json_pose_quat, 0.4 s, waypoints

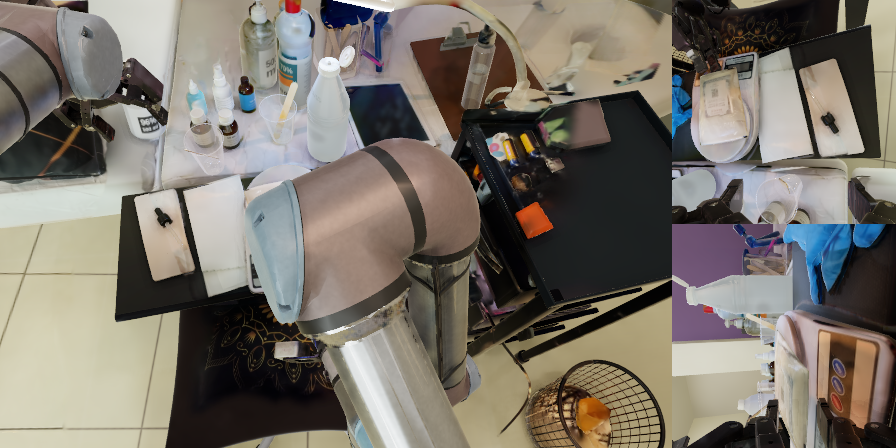R 399 2 65, 93 33 -17, -18 -1 -98, 36. L 559 230 213, 0 -34 -94, 1 94 -34, 87. Camera 73 -1 752, 49 -8 -87, -9 -100 4
{"right": {"position": [0.399, 0.002, 0.065], "rotation": [0.537, -0.614, 0.456, -0.356], "gripper": 0.036}, "left": {"position": [0.559, 0.230, 0.213], "rotation": [0.001, 0.003, 0.985, -0.171], "gripper": 0.087}}

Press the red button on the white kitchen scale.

{"right": {"position": [0.395, 0.000, 0.061], "rotation": [0.537, -0.614, 0.456, -0.357]}}
